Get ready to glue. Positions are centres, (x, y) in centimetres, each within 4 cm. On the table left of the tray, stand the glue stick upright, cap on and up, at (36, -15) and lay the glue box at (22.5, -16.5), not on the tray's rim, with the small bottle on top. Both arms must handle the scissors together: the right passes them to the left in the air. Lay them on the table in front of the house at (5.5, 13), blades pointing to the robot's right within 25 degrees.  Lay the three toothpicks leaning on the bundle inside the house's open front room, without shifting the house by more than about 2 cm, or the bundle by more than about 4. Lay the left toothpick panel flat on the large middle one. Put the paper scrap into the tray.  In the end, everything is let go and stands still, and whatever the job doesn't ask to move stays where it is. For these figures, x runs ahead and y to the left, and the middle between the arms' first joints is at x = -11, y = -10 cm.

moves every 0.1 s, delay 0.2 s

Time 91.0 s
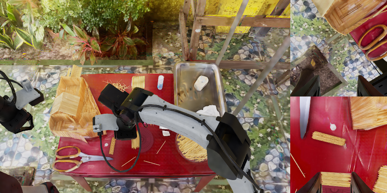C560 R475688317471596499483496598033 L407663317509599510579499439044

R483528488497491493500 L500495500
R489518491498494496500 L500497500
R498511492498497496500 L500498500
R501507492498498496500
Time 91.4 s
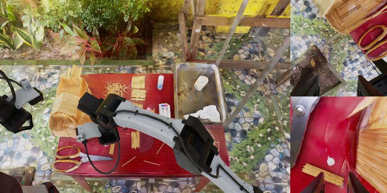C560 R462700316476597494468498595028 L407662317509599510580499440044

R503506492498498496500
R504507491497498496500
R505509491497498496500
R504509491497499496500
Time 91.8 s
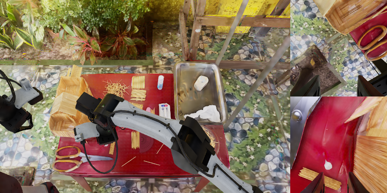C560 R461699316476597495468497595028 L407662317509599510580499440044

R503507492498499497500
R502505494498499498500
R501501497
hold
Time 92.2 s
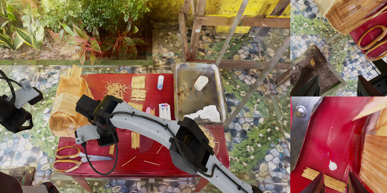C560 R462701315479597493467500594028 L407662317509599510580499440044

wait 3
R496503501500500502500
R494506502501500504500
R496512501501500503500
R500517500
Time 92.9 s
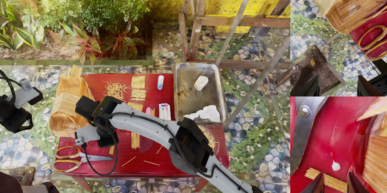C560 R462702314479597492466500594028 L407662317509599510580499440044

R501514500
R500510500500500501500
R499504500
R500502500500500501500
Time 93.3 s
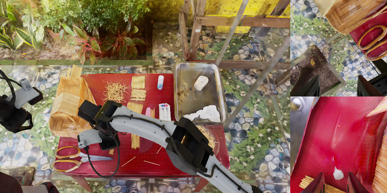C560 R463708313481598491466502594028 L407662317509599510580499440044

R501502499
R502502499
R502502499
R502502499
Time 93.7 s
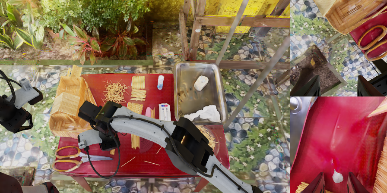C560 R463709313480598491466501594028 L407662317509599510580499440044

R502502499500500500495
R502502499500500500495
R502502499500500500495
R503502498500500500495
R503502497500500499495
R503502497500500499495
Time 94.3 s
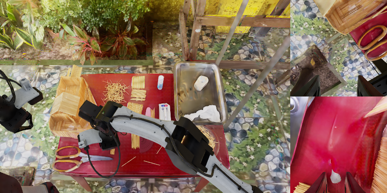C560 R462709314479597492467500594021 L407662317509599510580499440044

R502501498500500499495
R502502498500500499495
R502501498500500499495
R502502498500500499495
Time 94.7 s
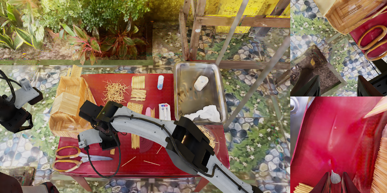C560 R462709314478597492467500594014 L407662317509599510580499440044

R502501498500500499495
R502501499500500499495
R502501499500500499495
R502501499500500499495
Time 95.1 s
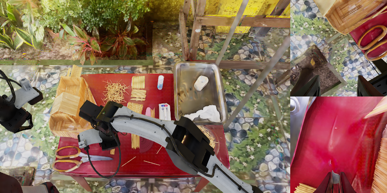C560 R462709314478597492466500594010 L407662317509599510580499440044

R502501499500500499508
R502501499
R502501499
R502501499
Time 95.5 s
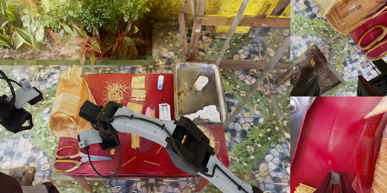C560 R462709314478597492466500594010 L407662317509599510580499440044

R502502499
R502501499
R502501499
R502501499
R501494499501500500500
R499488500501500502500
R496474501502500506500
R493460502503500509500
R491455503503500509500
R488452505504500511500
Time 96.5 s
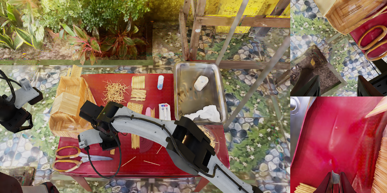C560 R463709314478597492466500594010 L407662317508599510580499440044

R489459504503500509500
R490465504503500508500
R491470504502500507500
R491472504502500507500
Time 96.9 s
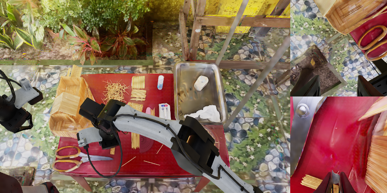C560 R462704314475597493466498594010 L407662317508599510580499440044

R491472504502500507500
R490471504503500507500
R491473504503500507500
R493479503502500505500
